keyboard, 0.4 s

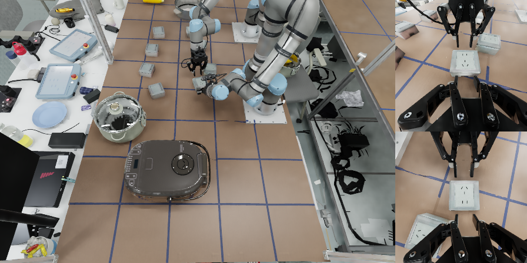R 48 986 983, 8 97 -25, -96 0 -29, 43. L 90 993 859, -21 71 68, 96 0 30, 44. Camera 1033, 4 87 48, 100 -5 0

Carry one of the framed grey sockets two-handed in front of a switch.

R> d1 f7 s1 L> f7 w1 x1
